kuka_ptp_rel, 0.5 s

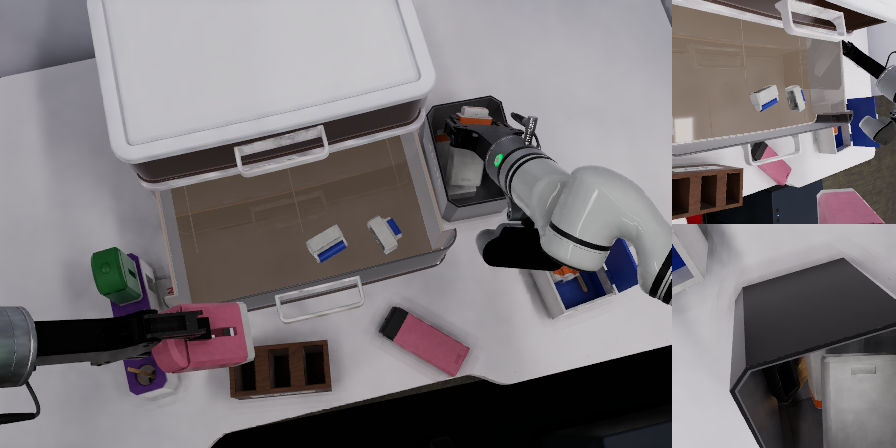R joints 31 98 -131 -73 11 47 -102, 491 -226 116, 64 0 -77, 21 96 17, 44. L joints -23 -66 90 101 -112 -85 -30, 264 140 359, -1 -71 -70, -1 -70 71, 33. Camera 159 27 978, 27 -6 -96, -21 -98 0

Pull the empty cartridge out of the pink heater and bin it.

R: PTP_REL {A1 -0.17, A2 1.83, A3 -0.37, A4 3.99, A5 -1.59, A6 -3.04, A7 0.41}
R: GRIP(1.3)
L: GRIP(0.5)
